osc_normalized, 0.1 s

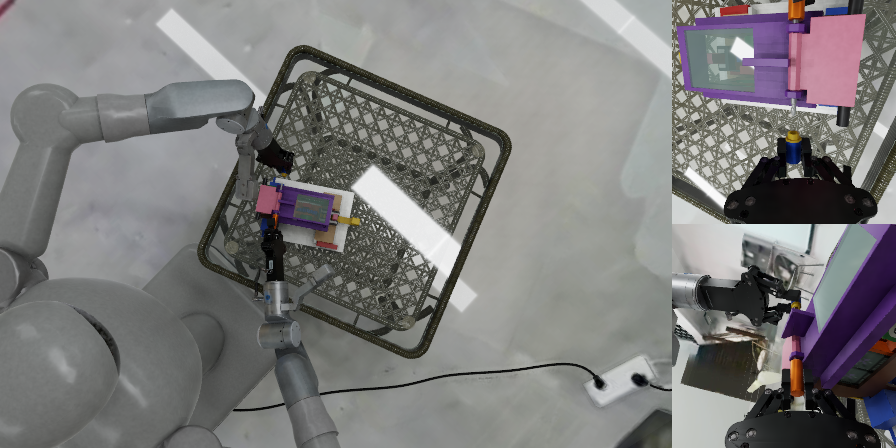R 404 9 141, 65 75 -8, 18 -26 -95, 11. L 514 86 145, 0 -40 -91, -55 77 -34, 14. Camera 414 -191 1491, 7 7 -99, 71 -70 0

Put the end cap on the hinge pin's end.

[0.000, 0.000, 0.000, 0.000, 0.000, 0.000, 1.00, -0.007, -0.005, 0.001, 0.000, 0.000, 0.000, 1.00]
